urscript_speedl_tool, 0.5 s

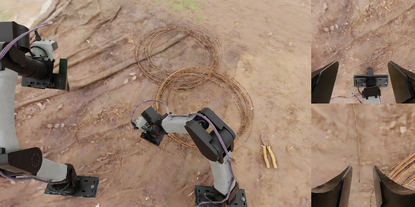R 24 888 356, -27 95 15, 39 -3 92, 36. L -348 513 406, 5 85 52, 100 0 -9, 87. Camera 1157, 2 84 55, 100 -3 0

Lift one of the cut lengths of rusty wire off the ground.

speedl(in_tool([-0.036, -0.010, 0.097, -0.01, 0.02, 0.01]), a=5) # right
rq_move(172) # right
speedl(in_tool([0.000, 0.000, 0.000, 0.00, 0.00, 0.00]), a=5) # left
rq_move(0) # left
